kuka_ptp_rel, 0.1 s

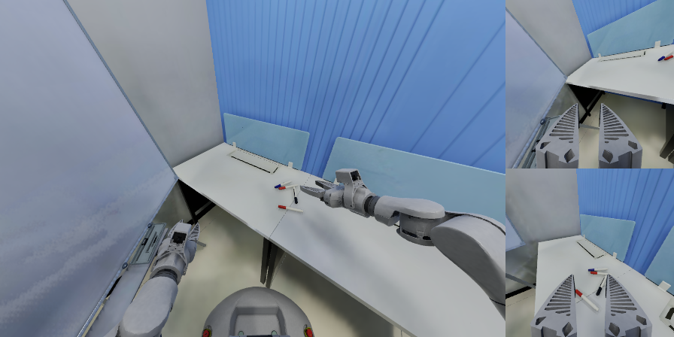R joints -78 -37 25 -145 48 -54 5, 520 -231 229, 82 34 -46, 38 -92 0, 74. L joints 108 11 7 -155 14 39 13, 388 273 145, 87 19 -45, 2 -94 -35, 50. Base. Camera 54 23 664, 81 -1 -59, -1 -100 0

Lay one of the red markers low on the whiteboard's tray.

R: GRIP(76.2)
L: GRIP(50.3)
SET_base({forward 2.2, left -3.9, turn_left -0.54})
